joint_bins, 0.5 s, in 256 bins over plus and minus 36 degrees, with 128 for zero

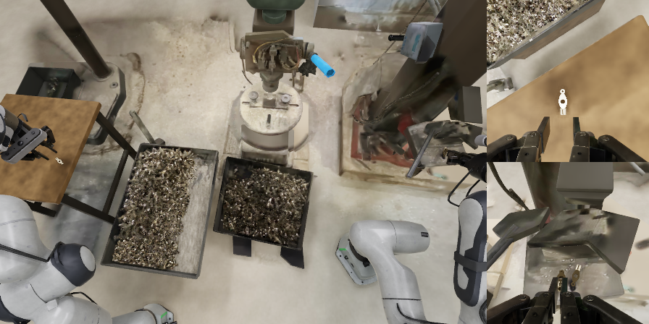R joints -21 -86 -24 -147 -17 103 -12, 160 -707 539, 62 -23 -75, -37 -93 -1, 7. L joints -4 17 15 -62 -5 80 157, 617 550 517, 0 0 -100, -55 84 0, 30. Camera 6 10 1319, 40 -10 -91, -31 -95 -4

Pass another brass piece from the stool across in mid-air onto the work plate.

129 131 126 130 128 127 127 0 128 128 128 127 128 129 128 86
